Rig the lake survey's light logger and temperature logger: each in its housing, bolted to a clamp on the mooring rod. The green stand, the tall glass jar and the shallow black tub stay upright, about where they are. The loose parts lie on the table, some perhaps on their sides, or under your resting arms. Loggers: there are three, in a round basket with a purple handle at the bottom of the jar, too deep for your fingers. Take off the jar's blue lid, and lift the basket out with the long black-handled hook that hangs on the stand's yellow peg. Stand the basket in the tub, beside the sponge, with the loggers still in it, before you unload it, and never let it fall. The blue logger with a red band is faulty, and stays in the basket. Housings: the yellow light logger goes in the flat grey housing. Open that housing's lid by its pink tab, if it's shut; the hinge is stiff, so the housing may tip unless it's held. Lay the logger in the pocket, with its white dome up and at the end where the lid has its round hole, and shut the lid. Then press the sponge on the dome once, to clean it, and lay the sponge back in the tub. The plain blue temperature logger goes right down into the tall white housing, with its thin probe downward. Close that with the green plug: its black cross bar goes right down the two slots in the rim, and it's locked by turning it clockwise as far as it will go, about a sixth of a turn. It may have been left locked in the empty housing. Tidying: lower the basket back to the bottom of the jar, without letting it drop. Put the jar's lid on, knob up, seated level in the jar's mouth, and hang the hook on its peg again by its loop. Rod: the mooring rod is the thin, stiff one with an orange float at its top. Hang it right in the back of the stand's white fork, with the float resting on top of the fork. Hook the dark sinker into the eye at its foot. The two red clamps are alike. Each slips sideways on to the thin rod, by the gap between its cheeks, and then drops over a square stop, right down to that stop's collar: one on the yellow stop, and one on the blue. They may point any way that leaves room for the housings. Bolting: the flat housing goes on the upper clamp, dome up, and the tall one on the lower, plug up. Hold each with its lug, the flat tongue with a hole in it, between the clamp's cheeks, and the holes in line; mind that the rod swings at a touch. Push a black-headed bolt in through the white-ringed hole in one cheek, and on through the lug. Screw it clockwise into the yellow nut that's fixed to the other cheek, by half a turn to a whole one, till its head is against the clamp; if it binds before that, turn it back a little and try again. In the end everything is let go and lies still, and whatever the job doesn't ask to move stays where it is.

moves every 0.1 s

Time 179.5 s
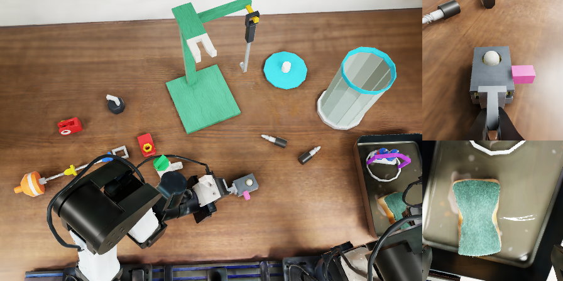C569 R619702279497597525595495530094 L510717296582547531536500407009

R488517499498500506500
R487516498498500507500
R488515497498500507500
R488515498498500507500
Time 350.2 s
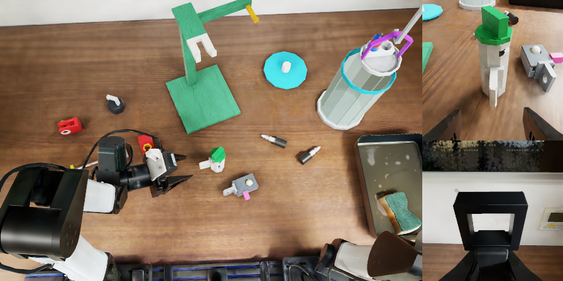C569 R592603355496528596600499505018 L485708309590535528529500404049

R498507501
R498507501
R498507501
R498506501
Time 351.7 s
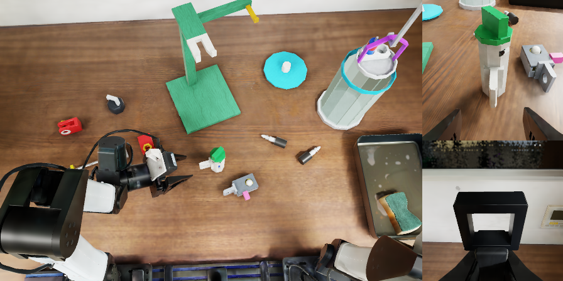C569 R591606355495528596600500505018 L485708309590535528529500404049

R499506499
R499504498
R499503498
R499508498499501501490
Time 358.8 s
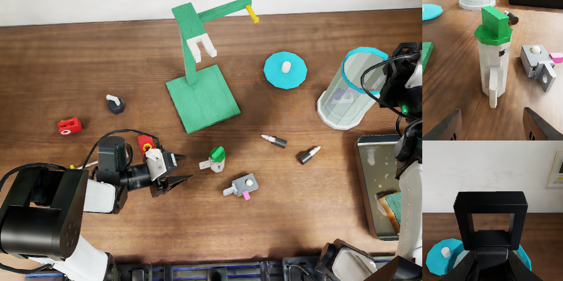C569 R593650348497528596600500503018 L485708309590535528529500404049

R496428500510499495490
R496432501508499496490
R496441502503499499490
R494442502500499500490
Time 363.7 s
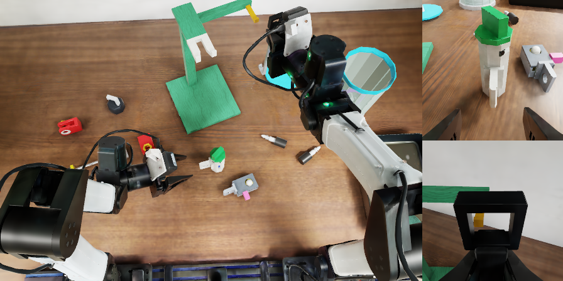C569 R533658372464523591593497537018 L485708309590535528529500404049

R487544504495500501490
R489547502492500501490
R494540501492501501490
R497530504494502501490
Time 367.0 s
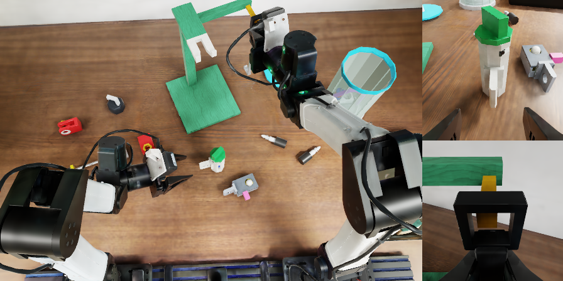C569 R527671382464528589593501538018 L485708309590535528529500404049

R498499500
R498499500
R498499500
R498499500
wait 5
R499499503
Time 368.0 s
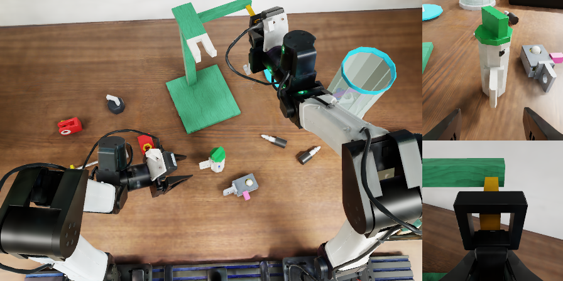C569 R526671382464528589593500538018 L485708309590535528529500404049

R498499505
R497499506
R497500506
R497500506
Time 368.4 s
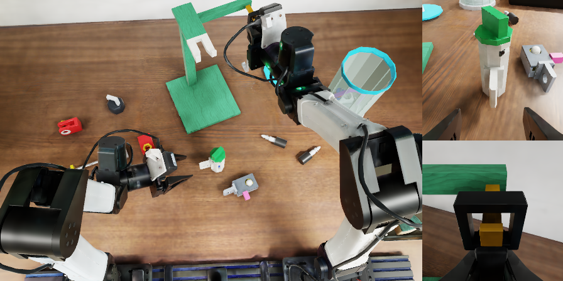C569 R525670384463528589592500538018 L485708309590535528529501404049

R497500507
R499503504
R500506502
R501507500
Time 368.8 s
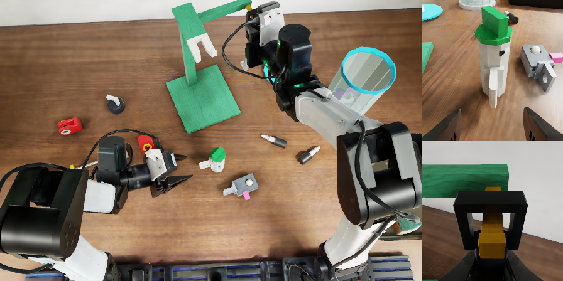C569 R524671385463528589592500538018 L485708309590535528529501404049

R501506500
R501506500
R501506499
R501506499
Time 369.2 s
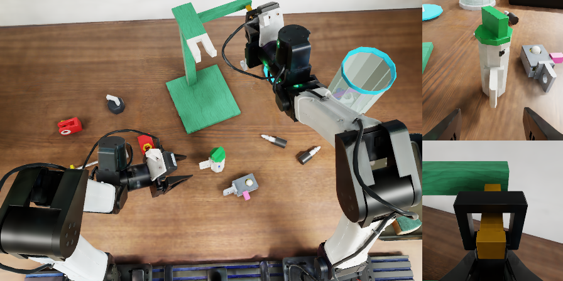C569 R524672386463528589592500538018 L485708309590535528529501404049

R501504499
R501504499
R501504499
R501504498
R501504498
R501505498
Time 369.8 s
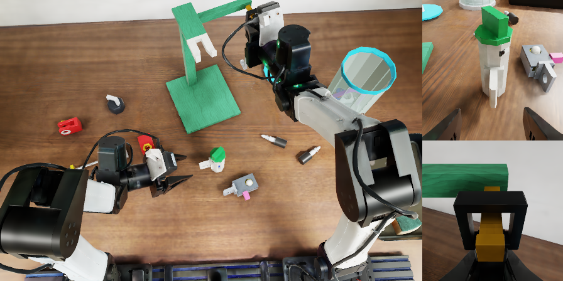C569 R524671386463527589593500538018 L485708309590535528529501404049

R501506498
R501505498
R501506498
R501504498
R500502499
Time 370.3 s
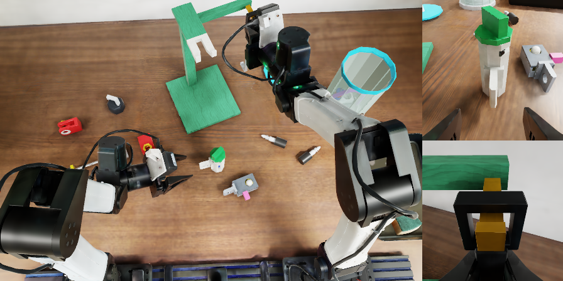C569 R524673385463528589593500538018 L485708309590535528529501404049

hold
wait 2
R500500500501500500534
R500500500501500500534
R500501500500500500524
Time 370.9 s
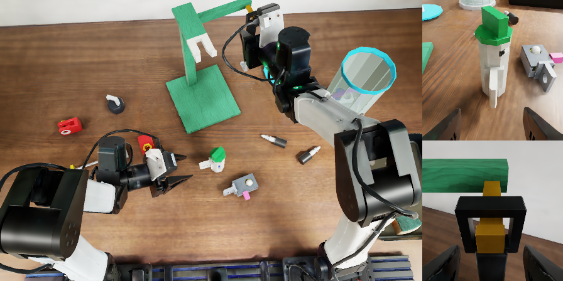C569 R524672386464527589593500538050 L485708309590535528529501404049

R500502499
R500502500
R500502500
R500502500
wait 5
R504495499501501500516
R508489498502502500516
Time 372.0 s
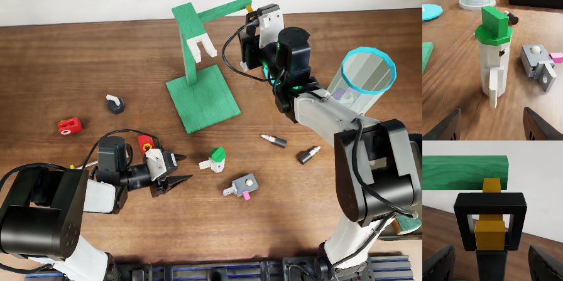C569 R525673385464527589593500538062 L485708309590535528529501404049

R511487490502502500508
R513484482
R517476476504501501500
R518466475506501501500
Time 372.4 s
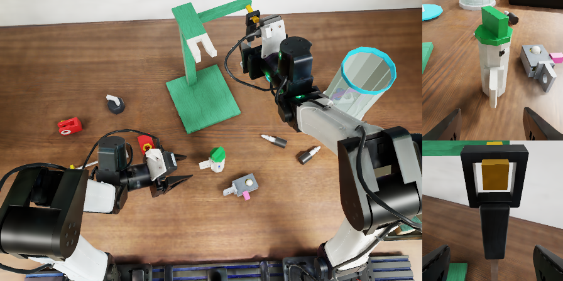C569 R527676379465531588593501537066 L485708309590535528529501404049

R524476475504504501500
R528491474501507501500
R527501477499508500500
R529506482497510500500
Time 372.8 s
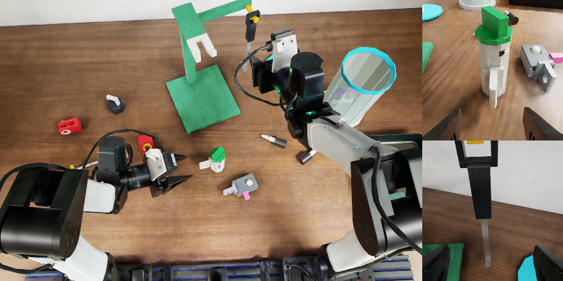C569 R533679371469535588595501532066 L485708309590535528529501404049

R531507486497512500500
R531508488497513500500
R530513494497513500500
R530516500497514500500
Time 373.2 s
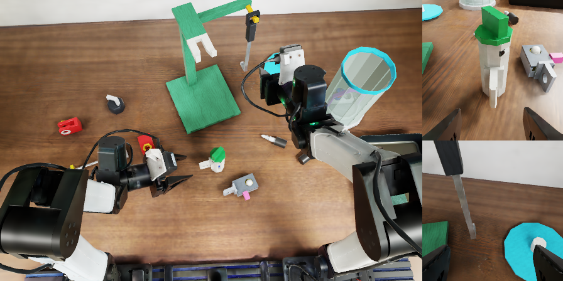C569 R540687366479543588598502522066 L485708309590535528529501404049

R528517503497514500500
R528526508496514499500
R527532512496513499500
R527530513497512499500
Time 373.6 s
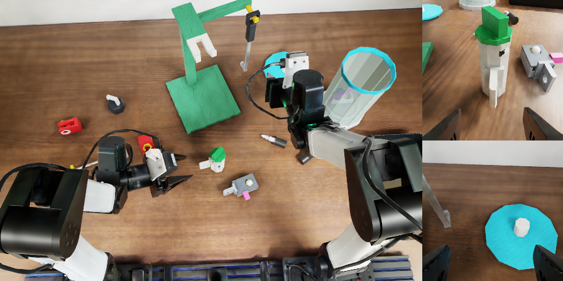C569 R547698368490549587599502510066 L485708309590535528529501404049

R524525515498511499500
R521516517500510500500
R518509519501509500500
R516500521503507500500
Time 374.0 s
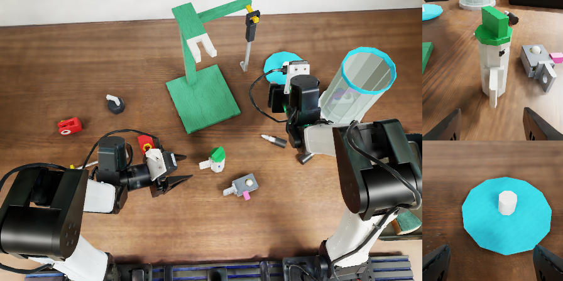C569 R551710369498555583600500502066 L485708309590535528529501404049

R512493523505505500500
R509491523506504500500
R507490521506503501500
R506490520505502501500
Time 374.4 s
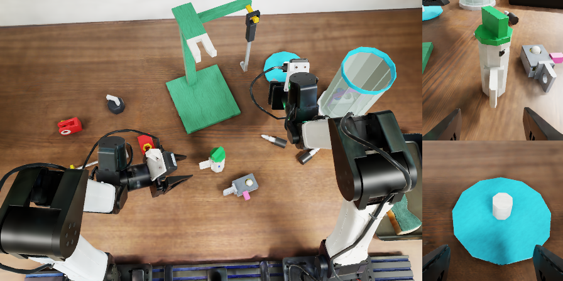C569 R553713372500555584600500500066 L485708309590535528529501404049

R506489519505502501500
R506489520505502501500
R506490519505502501500
R506488517505502501500
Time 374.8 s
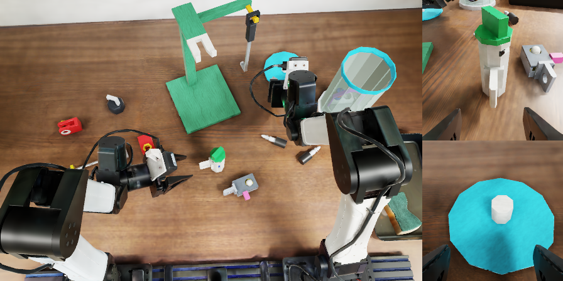C569 R553715374501555583600500499066 L485708309590535528529501404049

R506486515505502501500
R505484514506501501500
R505484513506501501500
R505486512505501501500
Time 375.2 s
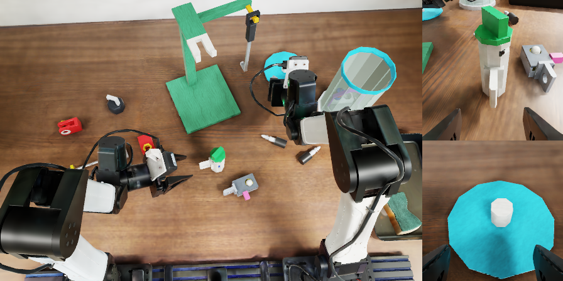C569 R553714375501554584600500499066 L485708309590535528529501404049

R505486512504501500500
R504488510504501500500
R502492506
R501497502
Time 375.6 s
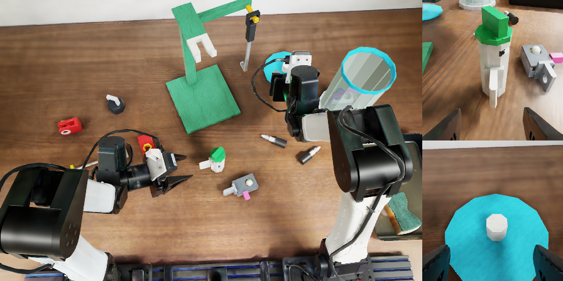C569 R554711378502552586600501498066 L485708309590535528529501404049

hold
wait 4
R502508507
R503515513499501500500
R504521513
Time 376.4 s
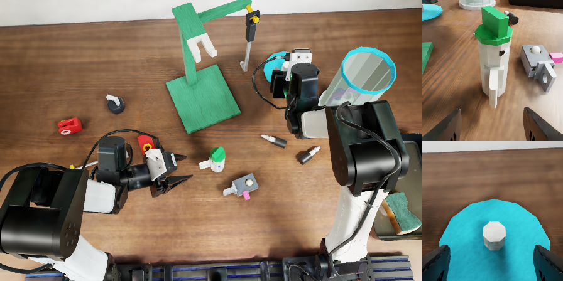C569 R555713381502551586600501497066 L485708309590535528529501404049

R502517512
R500510512500499500500
R499504513
R498504508
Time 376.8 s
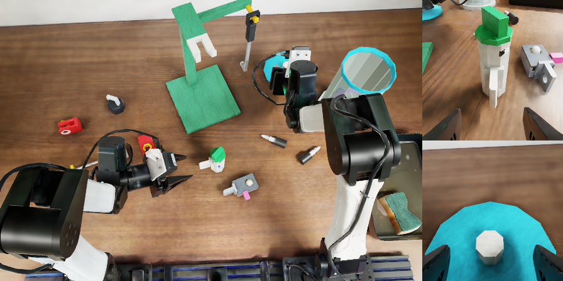C569 R556716385503550586600501496066 L485708309590535528529501404049

R498505505
R497507504
R498508506
R498509506
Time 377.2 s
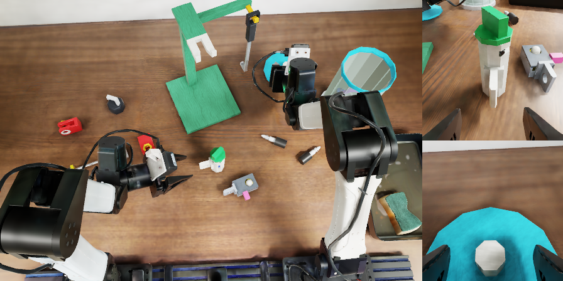C569 R556717388503550587600501496066 L485708309590535528529501404049

R498509505
R498508502
R497506500
R498505499
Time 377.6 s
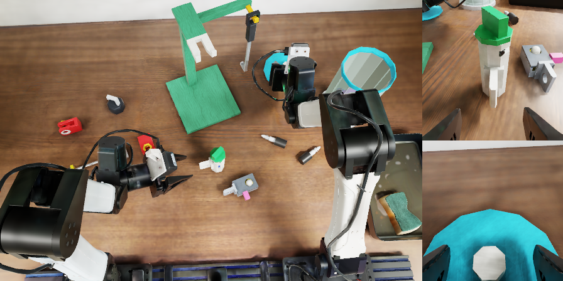C569 R556718389503550587600501496066 L485708309590535528529501404049

R497504499
R497505498
R498505498
R498505498
R498504499
R499503499
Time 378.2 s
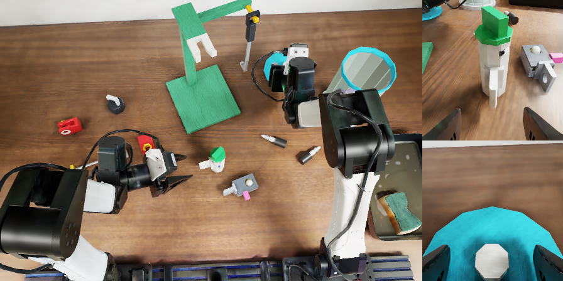C569 R555719389502551586600501497066 L485708309590535528529501404049

hold
hold
R500500500500500500460
R500500500500501500460
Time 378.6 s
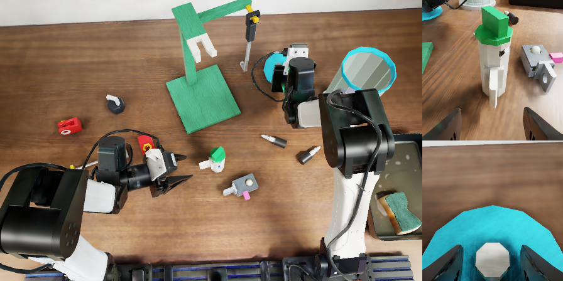C569 R555719389502551586600501498036 L485708309590535528529501404049

R500500500500501500460
R500500500500501500474
R500500500500500500480
R500500500500501500480
R500500500500500500480
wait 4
R500492501501501500490
R500485502503500500490
